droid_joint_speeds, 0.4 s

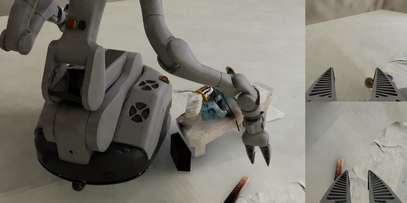R joints -98 -21 50 -78 -8 -31 40, -52 -725 166, 12 -25 -96, -20 -95 23, 55. L joints 105 -1 -11 -167 -4 61 -7, 343 272 462, 77 1 -63, 0 -100 -1, 118. Base. Camera -1369 -672 1199, 82 26 -51, 30 -95 0

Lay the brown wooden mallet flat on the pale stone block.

[0.25, 0.35, -0.21, 0.37, -0.20, -0.05, -0.33, 0.53, 0.00, 0.00, 0.00, 0.00, 0.00, 0.00, 0.00, 0.01, 0.000, 0.000, 0.000]
